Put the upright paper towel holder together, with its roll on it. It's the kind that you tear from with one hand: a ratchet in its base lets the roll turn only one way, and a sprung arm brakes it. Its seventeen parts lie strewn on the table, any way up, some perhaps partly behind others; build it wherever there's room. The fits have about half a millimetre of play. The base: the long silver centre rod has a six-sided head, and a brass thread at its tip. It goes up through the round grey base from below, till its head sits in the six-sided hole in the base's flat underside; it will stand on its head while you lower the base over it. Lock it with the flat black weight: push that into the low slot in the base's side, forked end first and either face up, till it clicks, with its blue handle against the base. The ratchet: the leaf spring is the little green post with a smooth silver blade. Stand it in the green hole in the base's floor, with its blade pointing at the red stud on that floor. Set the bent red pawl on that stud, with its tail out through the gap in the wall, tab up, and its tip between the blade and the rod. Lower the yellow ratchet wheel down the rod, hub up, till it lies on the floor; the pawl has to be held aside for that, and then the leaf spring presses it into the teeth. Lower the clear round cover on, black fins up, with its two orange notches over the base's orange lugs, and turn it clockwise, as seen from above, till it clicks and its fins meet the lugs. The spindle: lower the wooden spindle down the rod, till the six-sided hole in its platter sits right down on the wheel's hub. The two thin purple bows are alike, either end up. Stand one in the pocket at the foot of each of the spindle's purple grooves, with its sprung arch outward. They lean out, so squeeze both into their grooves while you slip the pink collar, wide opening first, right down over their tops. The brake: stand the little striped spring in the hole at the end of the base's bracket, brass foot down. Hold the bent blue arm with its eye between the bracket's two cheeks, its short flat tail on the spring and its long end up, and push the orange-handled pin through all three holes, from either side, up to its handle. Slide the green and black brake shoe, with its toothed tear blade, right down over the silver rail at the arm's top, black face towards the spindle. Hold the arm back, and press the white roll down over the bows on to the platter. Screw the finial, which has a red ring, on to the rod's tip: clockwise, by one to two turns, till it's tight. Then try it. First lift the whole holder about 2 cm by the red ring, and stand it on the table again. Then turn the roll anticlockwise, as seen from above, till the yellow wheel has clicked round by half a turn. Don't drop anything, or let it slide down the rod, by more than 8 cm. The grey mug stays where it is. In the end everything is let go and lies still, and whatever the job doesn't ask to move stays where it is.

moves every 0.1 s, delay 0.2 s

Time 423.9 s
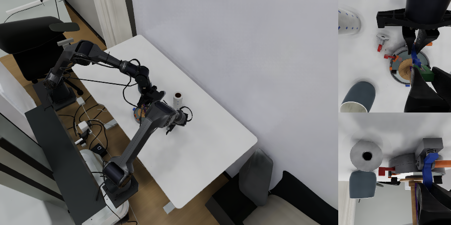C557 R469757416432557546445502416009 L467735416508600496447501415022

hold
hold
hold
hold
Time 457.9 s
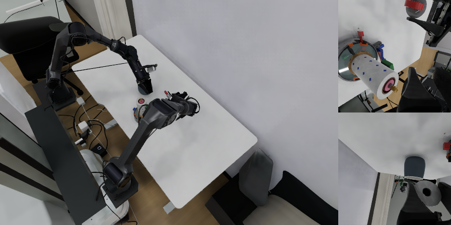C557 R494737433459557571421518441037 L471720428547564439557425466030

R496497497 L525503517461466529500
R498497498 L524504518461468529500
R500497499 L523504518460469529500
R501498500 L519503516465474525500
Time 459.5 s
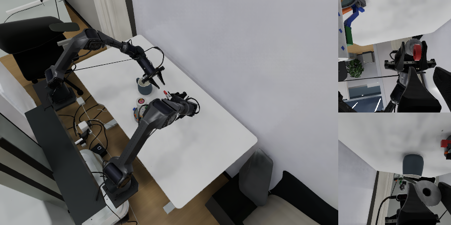C557 R493737433457556571422517440037 L485722440560544434578483560030

L504512495
L507516493500500499500
L508517491
L508514493501499499500
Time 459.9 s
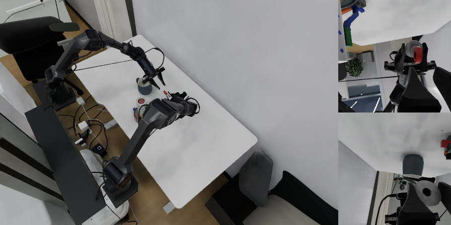C557 R493737433457556571422517440037 L486725439560543433578484560030

L508511494
L508508495
L508507495
L508507496
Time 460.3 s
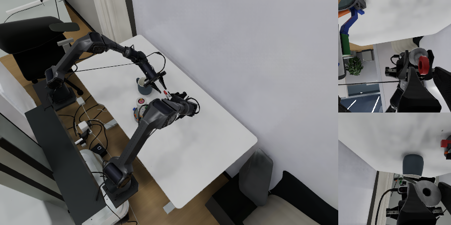C557 R493737433457556571422517440037 L488728437561542433578485561030

L508507496
L507506495
L506505496
L504504498
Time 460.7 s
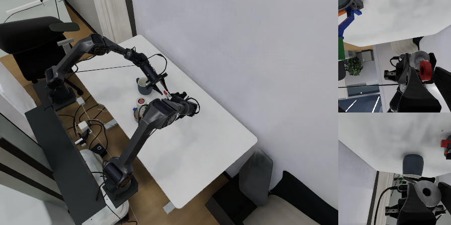C557 R493737433457556571422517440037 L490730435561542433578484560030

L503503500
L502503501
L502503501
L502502501
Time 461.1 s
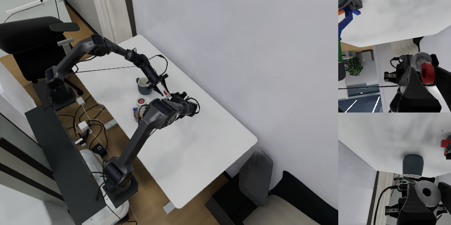C557 R493737433457556571422517440037 L490730434561542433578484560030

L502502501
hold
hold
hold
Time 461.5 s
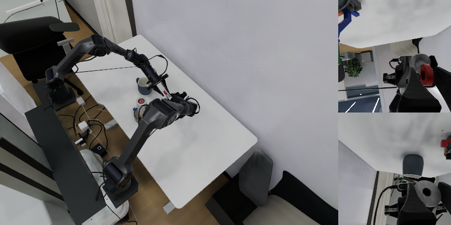C557 R493737433457556571422517440037 L491731435561543434578483561030

L500500499499500500470
L500500500499500500470
L500500500499500500483
L499500500499500500492
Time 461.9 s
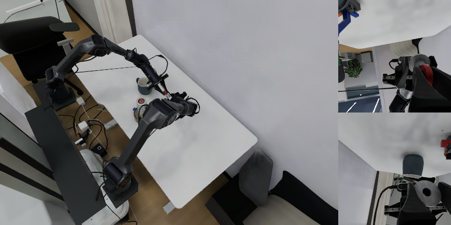C557 R493737433457556571422517440037 L491731435561543434578483561008

L499500500499500500493
L499500500499500500493
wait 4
R500500500500500500514
R500500500500500500514
R500500500500500500512
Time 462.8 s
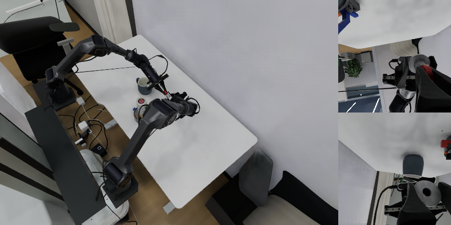C557 R493737432458556571422517440038 L491731435561543434577483561008

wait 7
R503497496
R505494491 L500500500
R508488482
R508485475500498499500
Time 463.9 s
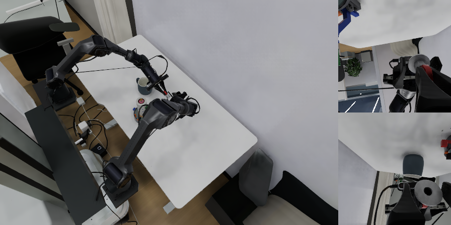C557 R494736432458556571421517440050 L491731434561543433578484561008

R496483468502493495500
R483483464504488491500
R464486462506482487500
R451488461508479485500
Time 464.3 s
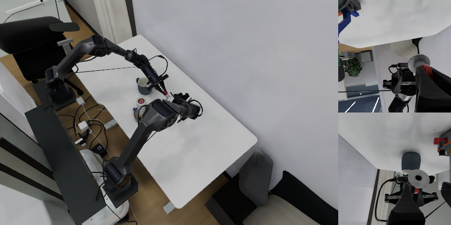C557 R494730423457556571424520438050 L491731434561543433578484561008

R445490459510478484500 L494496489502505503493
R444491458510477485500 L488492478503509506493
R444491459511478485500 L477484463507516512493
R445490459511479486500 L469478451510521516493
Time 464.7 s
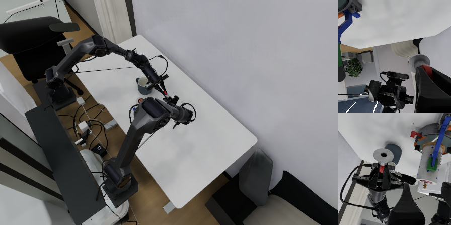C557 R478725410450557566443536426050 L490731433558545433580485559008

R447491458511480487500 L458474450518523521493
R449493458511481488500 L452474456524523523493
R457495464510483490500 L450471474535517523493
R463496470509486491500 L450468489542512522493
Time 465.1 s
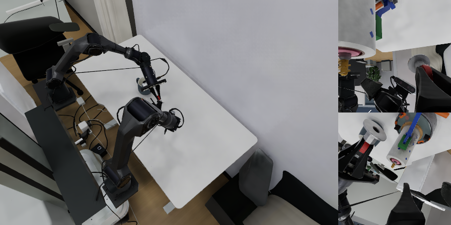C557 R461721395444556561466551421050 L478724418529565430593496536008

R478498482506491494500 L458477508548503518493
R488499492503495497500 L465487522550497513493
R496501498501498499500 L476503528544493507493
R498501499 L481514529537492504493
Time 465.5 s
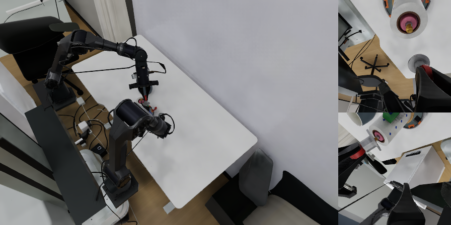C557 R452719388441556559478559422050 L462716416504595468596504526008

R498501499 L491513519523495501493
R498501499 L500506510512497498493
R498501499 L506499503504499496493
L506498500501500496493
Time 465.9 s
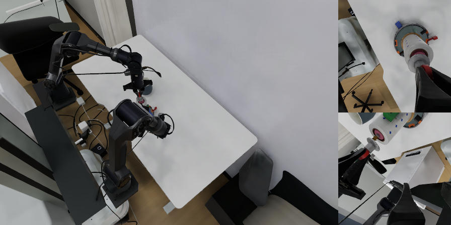C557 R452719388441556559479559422050 L456721423498600499594503533008

L506498499501501497493
L506498499501501497493
L505498499
L505498499
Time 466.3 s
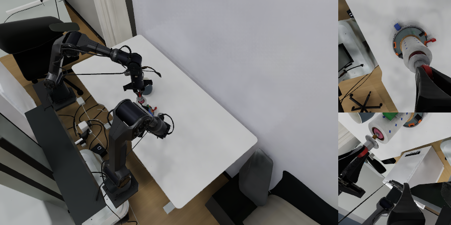C557 R452719388441556559479560422050 L456721423498600500594502533008

L503498499
L502498500
L501498500
hold
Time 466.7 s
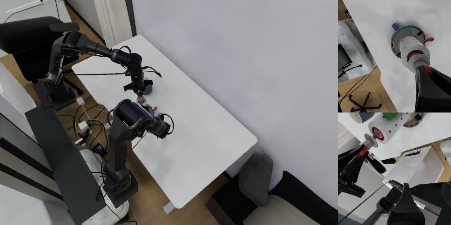C557 R452719388441556559479560422050 L457720423500600500595500532008

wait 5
L500501500
L500502500
L500503500
L500505501
L500507501
L499509501
L498511501
L497514501
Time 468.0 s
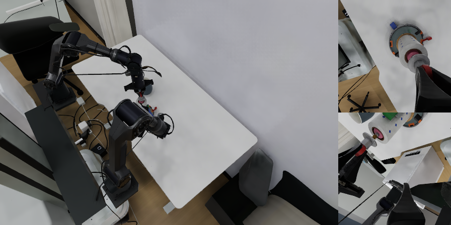C557 R452719388441556559479560422050 L458720423502600500595498532008

L496515501
L495516501
L494514501501500503493
L494512501501500503493
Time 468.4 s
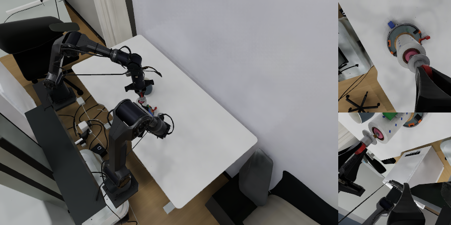C557 R452719388441556559479560422050 L459721423503600500595497532008

L494512501501500503493
L493512501500500504493
L493513501500500504493
L493512501500500503493
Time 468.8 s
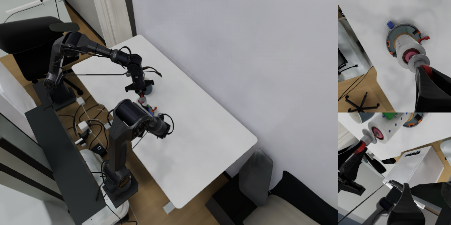C557 R452719388441556558479560422050 L459721423504600500595496532008

L493511501500500503493
L493511501500500504493
L494512501500500504493
L494511501500500504493
L494504501500500503493
L495497501500500503493
L494497501500500504493
L493497501500500505493
L495498501500500504493
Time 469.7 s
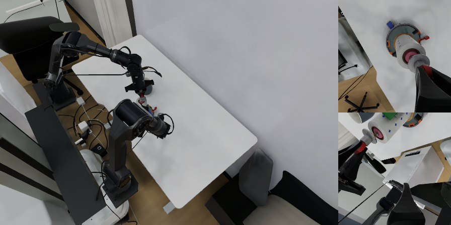C557 R452719388441556558479560422050 L459721423504600500595496532008

L497499501
hold
L499500501
hold
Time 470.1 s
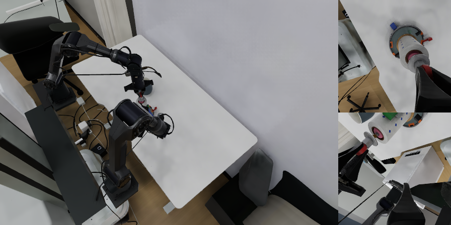C557 R452719388441556558479560422050 L457721423501600501595499532008

hold
hold
hold
hold
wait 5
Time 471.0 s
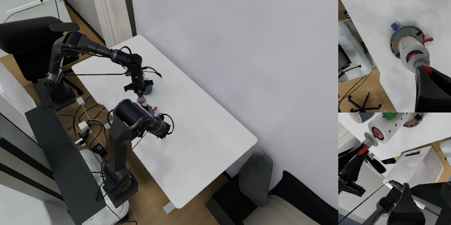C557 R452719388441556558479560422050 L457721423500600501595500532008

L499500499
L498500500
L498501500
L498502500
L498503500
L498503500
L498504500
L499504500
L499503500
L500503500
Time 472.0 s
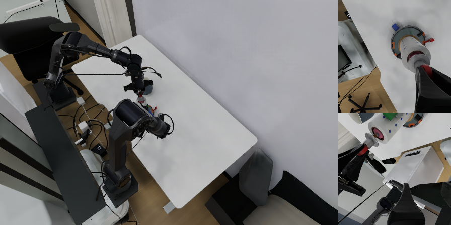C557 R452719388441556558479560422050 L457722423499600501595500532008

L500503500
L500502500
L499502500
hold
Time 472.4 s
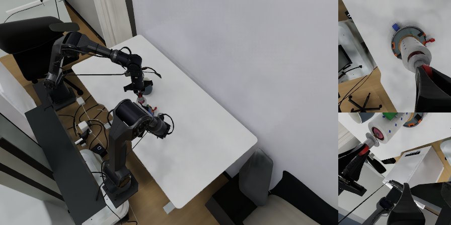C557 R452719388441556558479560422050 L457722423500600501595500532008

hold
L499501500
L500501500
L500502500
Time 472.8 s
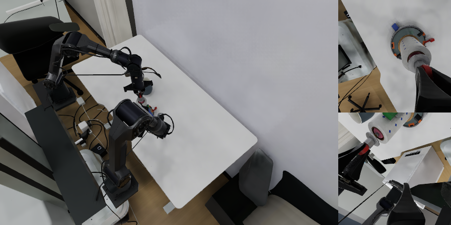C557 R452719388441556558479560422050 L457722423500600501595500532008

L500502500
L500503500
L500503500
L500503500
L500503499
L500503500
L500503500
L500503500
L500503500
L500503500
L500502500
L499502500
L499502500
L499502500
L499502500
L500501500
L500500500
L500499500
L500498500
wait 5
L501498500
L501496500
L501497500
L501497500
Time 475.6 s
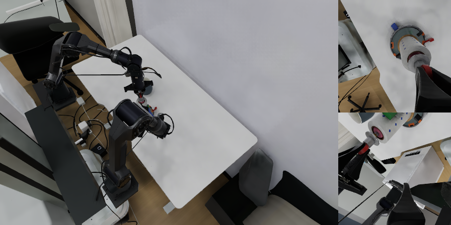C557 R452719388441556558479560422050 L457722423500600501595500532008

L501497500
L501497500
L501497500
L501497500
L501497500
L501497500
L501497500
L501497500
L501498500
L501497500
L501497500
L501498500
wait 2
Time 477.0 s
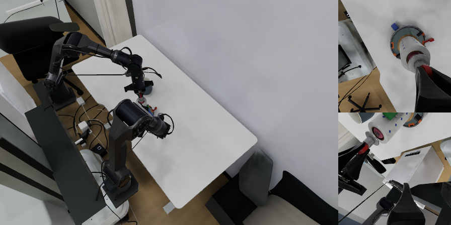C557 R452719388441556558479560422050 L457722423500600501595500532008

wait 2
L500500500
L499502500
L499503500
L499504500
L499506500
L499507500
L500507500
L499508500
L499507500
L499507500
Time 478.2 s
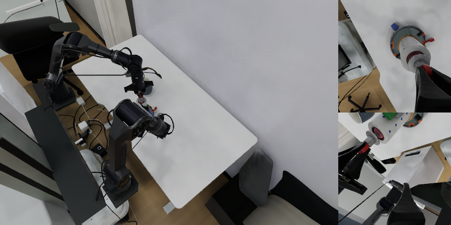C557 R452719388441556558479560422050 L457723423500600501595500532008

L498507500
L498507500
L498506500
L499504500
L500503500
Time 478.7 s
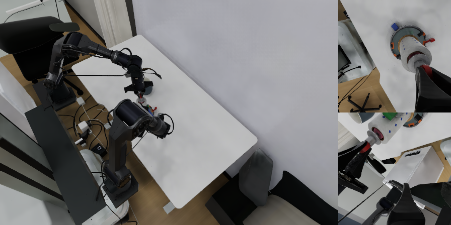C557 R452719388441556558479560422050 L457724423500600501595500532008

hold
hold
hold
hold
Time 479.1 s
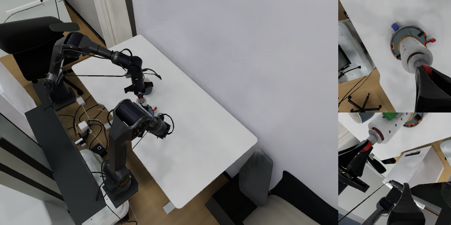C557 R452719388441556558479560422050 L457724423500600501595500532008

R507509505495501501488
R514517511490502502488
R526530520483505504493
R533539525478507504500
